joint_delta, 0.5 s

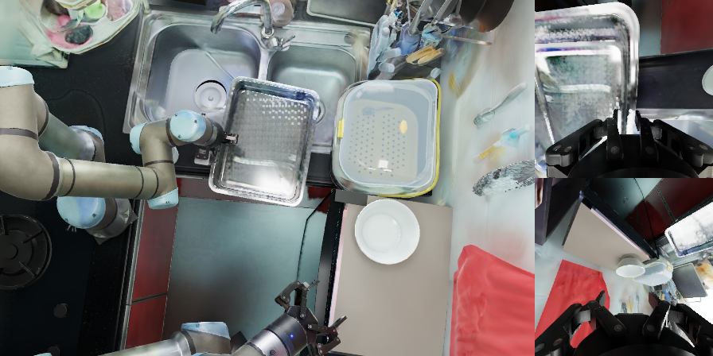R joints 64 -145 136 -136 -69 -15, 372 -233 597, 84 -1 -54, 0 100 -1, 87. L joints 64 -89 146 -161 -84 -70, 413 285 215, 25 0 -97, -69 71 -18, 36. Camera 305 -102 1660, 10 15 -98, 82 -57 0

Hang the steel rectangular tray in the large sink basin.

R500500500500500500501 L501504500497500500497
